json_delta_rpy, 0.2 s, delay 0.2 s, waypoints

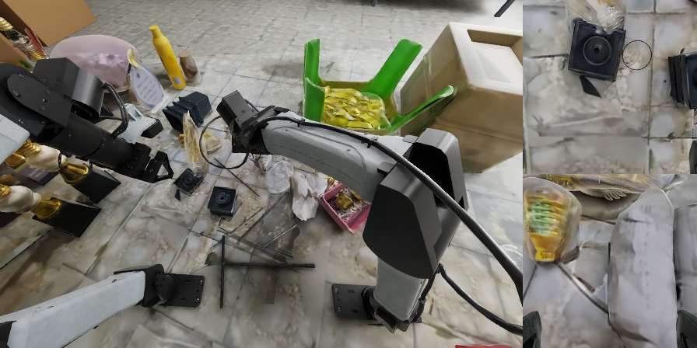R 414 55 112, 60 7 -80, 3 -100 -6, 82. L 256 291 198, 24 -7 -97, -26 -97 1, 97. Camera 53 4 541, 50 5 -87, 5 -100 -2

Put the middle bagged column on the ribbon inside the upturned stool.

{"right": {"position": {"x": 32.5, "y": 50.5, "z": 19.9}, "rotation": {"roll": 6.2, "pitch": -7.9, "yaw": -5.5}, "grip": 0.84}, "left": {"position": {"x": 0.4, "y": 0.4, "z": 0.2}, "rotation": {"roll": 0.1, "pitch": -0.2, "yaw": -0.7}, "grip": 1.00}}
